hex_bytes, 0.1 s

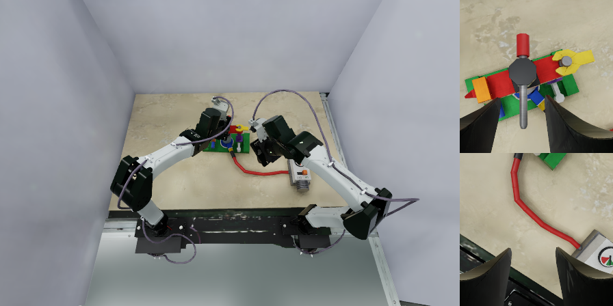R 128 750 398, -35 82 45, 78 0 62, 49. L -38 784 554, 35 52 78, 92 -2 -40, 50. Camera 966, -1 88 48, 100 1 0

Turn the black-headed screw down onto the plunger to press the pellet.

8008008008008008006DA8088057FF8008008006E8
